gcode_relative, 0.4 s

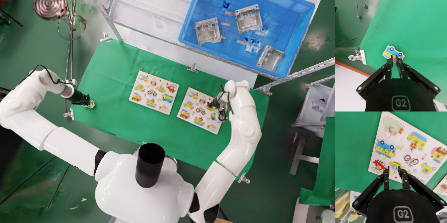R 438 -213 48, -7 -3 -100, -37 93 0, 30. L 165 534 35, -10 -8 -99, 69 -73 -1, 11. Camera 205 -8 1233, 9 4 -100, 37 -93 -1

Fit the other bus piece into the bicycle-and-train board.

T1 G91 G1 X-2.1 Y-9.9 Z8.9 A0.5 B-0.5 C0.0 S30.5
T2 G91 G1 X20.9 Y-40.7 Z17.5 A-0.7 B1.7 C-16.3 S0.0
